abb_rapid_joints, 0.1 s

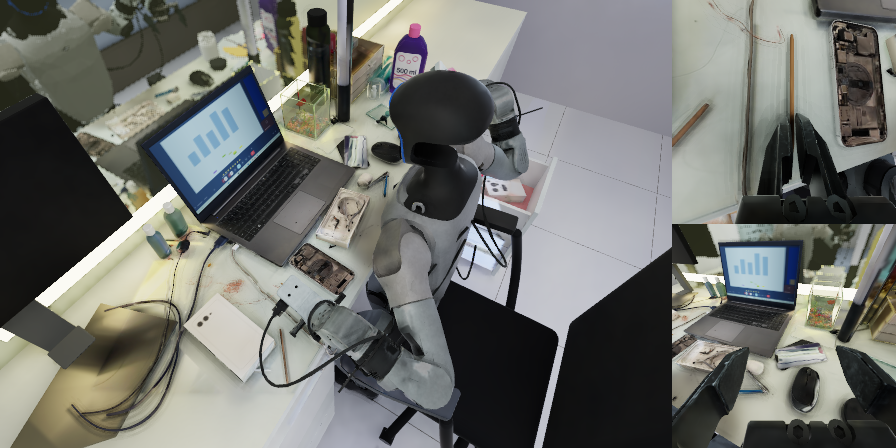R joints 31 -40 -87 -38 62 63 58, 164 -284 188, 88 36 -29, 36 -93 -5, 82. L joints 47 48 58 -51 -86 70 -7, 129 218 17, 53 -31 -79, -16 -95 26, 3. Camera -82 460 724, 31 -52 -80, -86 -52 0
T_ROB_R: MoveAbsJ [30.8,-40.1,-87.3,-38.4,62.3,63.3,58.3], vmax, fine, tool0;
T_ROB_R: g_MoveTo 82.2;
T_ROB_L: MoveAbsJ [47.3,48.1,58.0,-51.4,-86.0,70.4,-6.7], vmax, fine, tool0;
T_ROB_L: g_MoveTo 2.9;

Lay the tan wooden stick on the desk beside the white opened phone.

T_ROB_L: MoveAbsJ [47.3,48.1,58.0,-51.4,-86.0,70.4,-6.6], vmax, fine, tool0;
T_ROB_L: g_MoveTo 15.3;
